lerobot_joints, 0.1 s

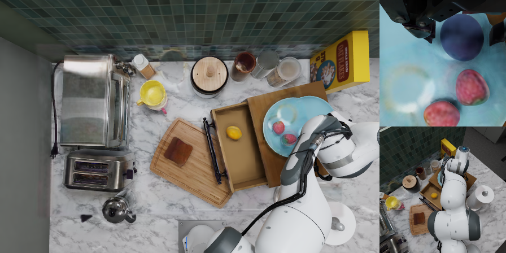R joints -8 29 -39 -98 20 120 -136, 493 -438 166, 0 0 -100, -100 9 0, 83. Camera 507 31 1070, 4 2 -100, -1 -100 -2
{"j1.pos": -8.1, "j2.pos": 29.2, "j3.pos": -39.3, "j4.pos": -98.1, "j5.pos": 20.3, "j6.pos": 119.8, "j7.pos": -136.4, "grip.pos": 100}

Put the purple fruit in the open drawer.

{"j1.pos": -8.7, "j2.pos": 29.7, "j3.pos": -38.9, "j4.pos": -97.6, "j5.pos": 20.7, "j6.pos": 119.4, "j7.pos": -137.2, "grip.pos": 52}
